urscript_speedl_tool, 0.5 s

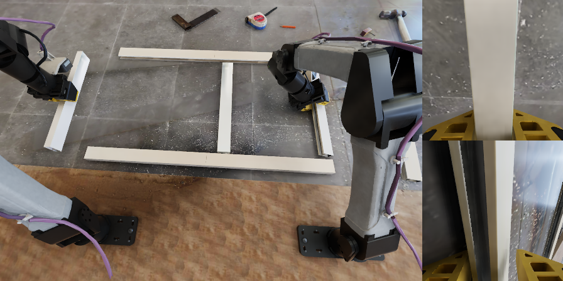R 335 542 341, 74 67 -5, 67 -74 -4, 31. L -462 492 343, 2 99 12, 100 -2 0, 18. Camera 566, -2 93 37, 100 3 0

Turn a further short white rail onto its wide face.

speedl(in_tool([0.001, -0.017, -0.063, 0.09, 0.01, -0.01]), a=5) # right
rq_move(152) # right
speedl(in_tool([0.037, 0.072, 0.010, -0.66, -0.02, -0.03]), a=5) # left
rq_move(255) # left
